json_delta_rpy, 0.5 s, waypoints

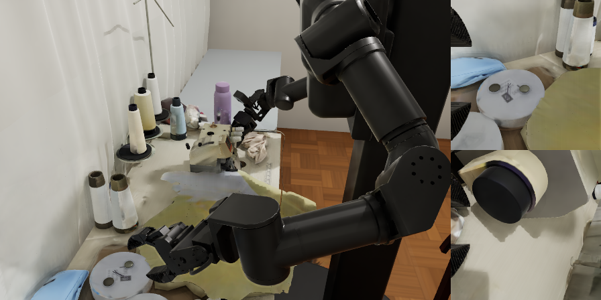R 306 -326 18, 57 55 -61, 70 -72 1, 42. L 364 434 179, 71 -31 -64, -58 26 -77, 63. Camera 107 989 799, 12 -85 -51, -99 -15 0

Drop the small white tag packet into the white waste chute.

{"right": {"position": {"x": -10.2, "y": -8.7, "z": 7.8}, "rotation": {"roll": 0.0, "pitch": 0.6, "yaw": 0.0}, "grip": 0.32}, "left": {"position": {"x": 0.1, "y": 0.1, "z": 0.0}, "rotation": {"roll": 0.0, "pitch": 0.1, "yaw": 0.0}}}
